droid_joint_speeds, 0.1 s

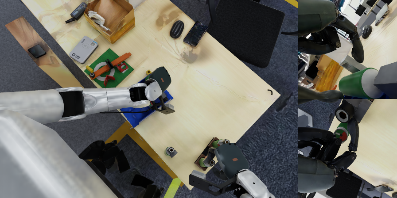R joints -40 -44 62 -100 31 30 -14, 330 -208 139, -10 6 -99, 52 85 0, 19, tips 23 112 126, 3 136 137, -23 94 76, -48 99 82, -69 120 74. L joints -32 0 -43 -55 -75 -34 28, 447 146 53, 7 45 -89, -98 20 3, 46, tips 19 -61 78, 10 -148 142, -18 -102 65, -33 -120 76, -54 -128 64. Camera 180 -41 901, 23 20 -95, 66 -75 0

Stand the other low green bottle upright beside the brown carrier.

[0.00, 0.00, 0.00, 0.00, 0.00, 0.00, 0.00, 1.00, 0.000, 0.000, 0.000, 0.000, 0.000, 0.000, 0.000, 0.000, 0.000, 0.000, 0.000, 0.000, 0.000, 0.000, 0.000, -0.10, -0.14, -0.03, 0.51, -0.03, 0.32, -0.04, 0.55, 0.000, 0.000, 0.000, 0.000, 0.000, 0.000, 0.000, 0.000, 0.000, 0.000, 0.000, 0.000, 0.000, 0.000, 0.000]
